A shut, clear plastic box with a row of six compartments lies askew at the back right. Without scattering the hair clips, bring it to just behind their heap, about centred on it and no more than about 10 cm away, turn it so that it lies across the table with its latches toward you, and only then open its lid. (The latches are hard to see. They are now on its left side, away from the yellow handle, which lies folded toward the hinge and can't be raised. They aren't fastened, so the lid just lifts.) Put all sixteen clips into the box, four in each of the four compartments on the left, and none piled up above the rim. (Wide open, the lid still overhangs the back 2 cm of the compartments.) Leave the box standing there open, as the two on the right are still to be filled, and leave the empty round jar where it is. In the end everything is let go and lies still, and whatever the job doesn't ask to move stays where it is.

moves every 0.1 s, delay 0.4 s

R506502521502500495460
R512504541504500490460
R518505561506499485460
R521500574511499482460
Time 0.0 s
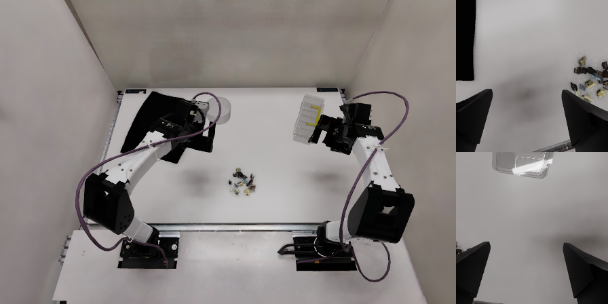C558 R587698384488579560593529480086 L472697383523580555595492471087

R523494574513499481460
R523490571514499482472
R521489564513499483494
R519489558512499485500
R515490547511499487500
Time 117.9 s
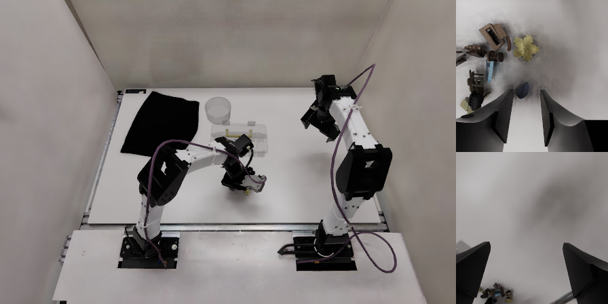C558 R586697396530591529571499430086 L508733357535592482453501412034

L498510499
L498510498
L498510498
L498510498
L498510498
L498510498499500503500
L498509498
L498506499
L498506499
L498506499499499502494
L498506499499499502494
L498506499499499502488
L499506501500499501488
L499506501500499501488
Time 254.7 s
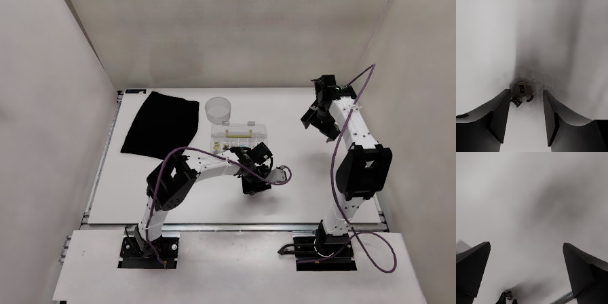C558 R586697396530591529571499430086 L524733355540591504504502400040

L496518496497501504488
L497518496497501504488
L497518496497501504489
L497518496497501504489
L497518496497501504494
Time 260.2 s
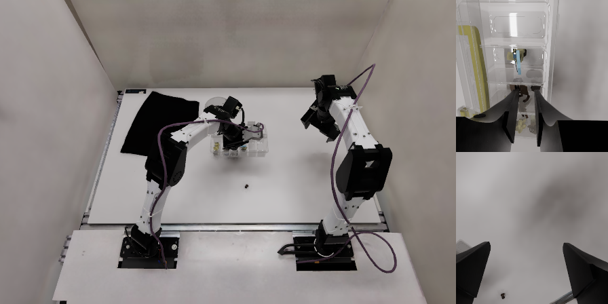C558 R586697396530591529571499430086 L508724398548587510499511401020

L499499501501500500514
L499499501501500500506
hold
L499498501
L500497501
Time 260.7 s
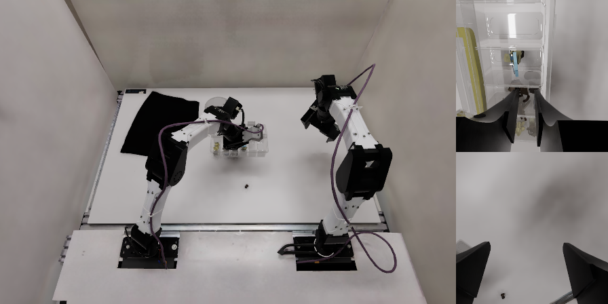C558 R586697396530591529571499430086 L508724397548587509499511401020

L499497501
L499497501
L499498501
L499498501
L500479499
L501461497
L503446490500496500508
L505436484500492500508
L507452463496480501507
L511464444494469503500
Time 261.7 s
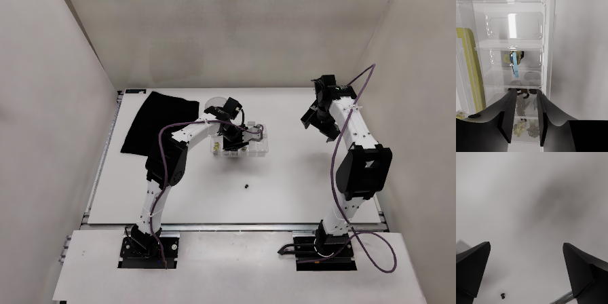C558 R586697396530591529571499430086 L508725398549587509498511401026

L514474432494461503500
L516481432495456503500
L515488443496451502500
L512492451497446502500
L509503463498450501500
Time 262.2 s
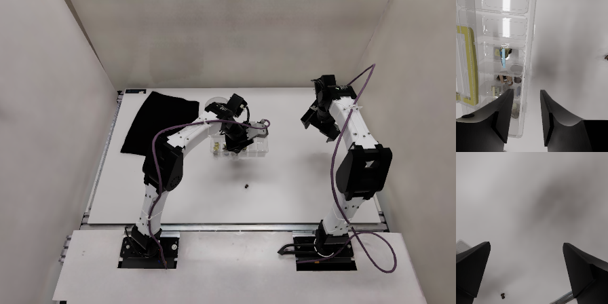C558 R586697396530591529571499430086 L511713387545589511512506401034

L506512470500455500500
L503514483502464499500
L502511494503471498500
L504500503505480496500
L505497507506486496500
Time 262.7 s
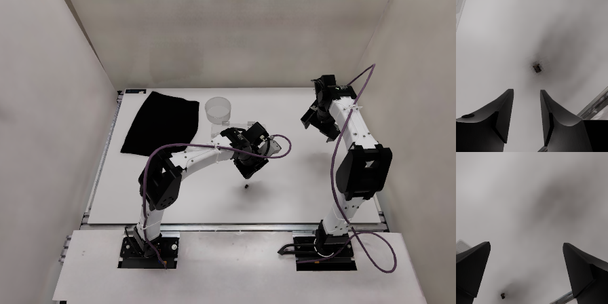C558 R586697396530591529571499430086 L517715363531593518551500414034

L504495507506491497500
L503494506506494498500
L502492505505495499500
L501492504505496499500
L501491504505496499500
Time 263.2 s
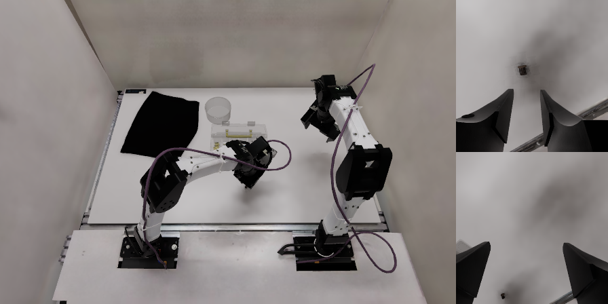C558 R586697396530591529571499430086 L517724357524595523573498432034

L501491504505497499500
L501491503505497500500
L501491503505497500500
L500491503505497500500
L500491503504497500500
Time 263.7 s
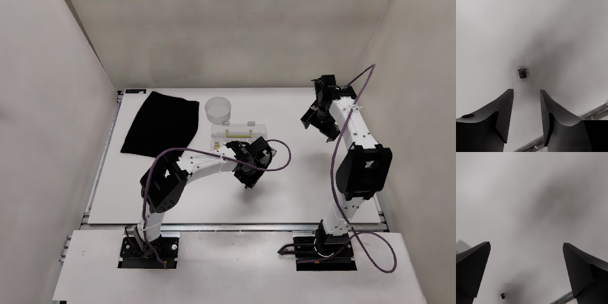C558 R586697396530591529571499430086 L518724357524594524574498433034

L500491503504497500500
L501491503504497500500
L500491503504497500500
L500491503504497500500
L500491503504497500500
L500491503504497500500
L501491503504497500500
L501491503504497499500
L501491502503498499500
L501491502503498499500
L501491502503498499500
L501491502503498499500
L501491502503499499500
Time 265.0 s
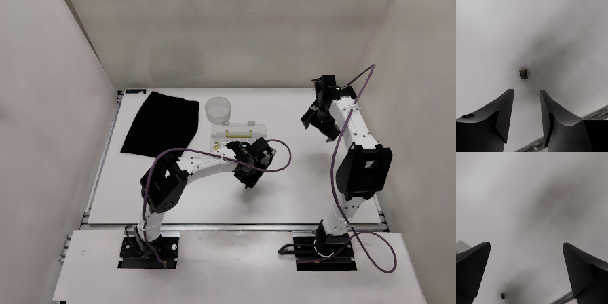C558 R586697396530591529571499430086 L517724358523594526575500434034

L502491501
L502491501
L502491501
L501491501
L501491502
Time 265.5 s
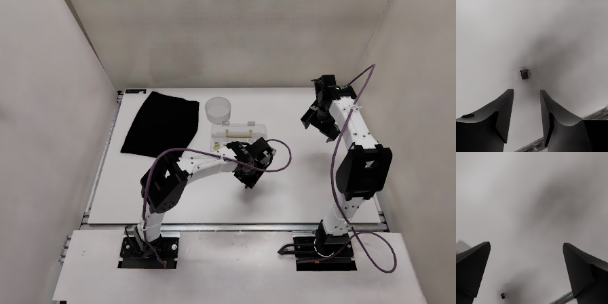C558 R586697396530591529571499430086 L517724358523594527576500435034

L501491502
L502502501
L502512499
L502521499
L502526500
L504521502
L505518504
L504518503
L502520502
